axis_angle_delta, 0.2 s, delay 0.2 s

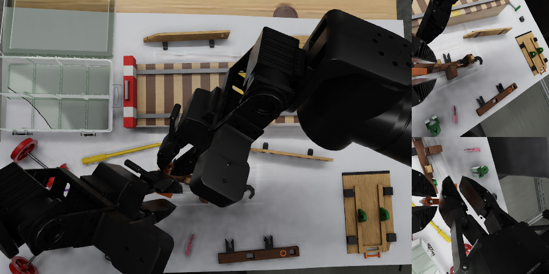R 292 -3 149, -40 43 -81, 45 86 23, 12. L 241 3 140, -4 -58 -82, -90 38 -22, 21. Camera 295 -1 699, 7 -10 -99, -1 -100 9

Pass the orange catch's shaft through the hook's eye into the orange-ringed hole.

right position: 0.0 0.0 0.0; gripper: 0.0
left position: -0.1 0.0 -0.2; rotation: 0.40 0.89 0.22 0.5; gripper: 0.0
